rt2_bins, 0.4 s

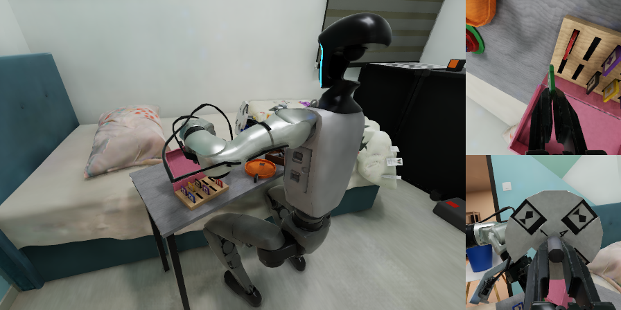R 234 69 325, 45 73 52, 88 -45 -14, 15. L 250 202 192, 30 -34 -89, -22 89 -41, 4. Camera -272 501 563, 70 -51 -49, -59 -81 0

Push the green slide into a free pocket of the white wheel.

0 128 128 128 128 128 128 255 118 119 133 87 139 142 255
